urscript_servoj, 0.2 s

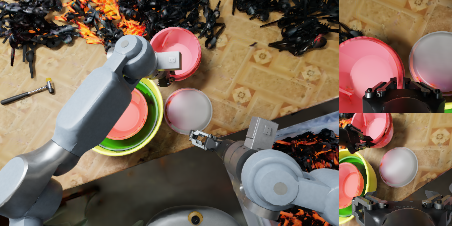R joints 12 44 -56 120 147 5 66, 438 -28 181, 38 29 -88, -21 -90 -38, 102. L joints -4 -69 37 -58 10 28 65, 662 70 79, 23 -25 -94, -97 -1 -23, 14. Camera 328 25 865, 25 7 -96, 1 -100 -7
servoj([0.2137, 0.7757, -0.9769, 2.1003, 2.5662, 0.0834, 1.1589]) # right
rq_move(2) # right
servoj([-0.0706, -1.1963, 0.6380, -1.0078, 0.1758, 0.4833, 1.1279]) # left
rq_move(222) # left

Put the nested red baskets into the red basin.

rq_move(1) # right
servoj([-0.0726, -1.1931, 0.6367, -1.0168, 0.1758, 0.4871, 1.1297]) # left
rq_move(255) # left
